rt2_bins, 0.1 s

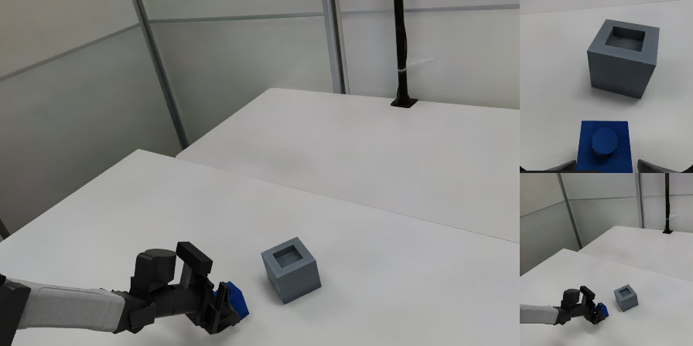R 473 17 30, 81 -19 -55, -21 -98 3, 68. Camera 114 -577 759, 58 62 -53, 61 -76 -22

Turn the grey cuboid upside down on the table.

0 128 128 129 128 128 128 20
